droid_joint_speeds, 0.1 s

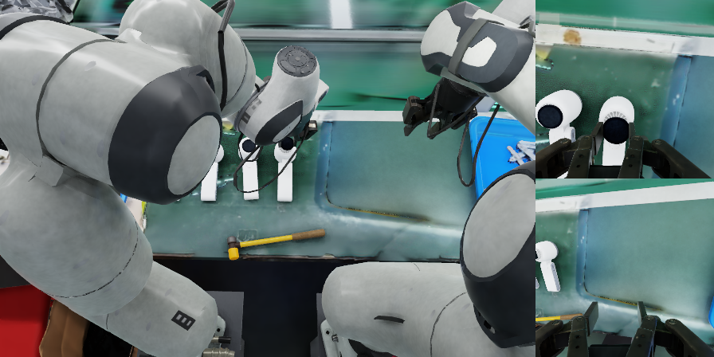R joints 0 -22 -22 -147 1 123 -21, 378 -313 231, 0 17 -98, 1 -98 -17, 53. L joints -24 6 -4 -146 16 160 -48, 438 -29 97, 19 0 -98, 8 -100 1, 36. Camera -99 -5 907, 47 3 -88, 2 -100 -2

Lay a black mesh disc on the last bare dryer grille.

[0.00, 0.00, 0.00, 0.00, 0.00, 0.00, 0.00, 0.39, 0.00, 0.02, 0.01, 0.00, 0.01, 0.02, 0.00, 1.00]
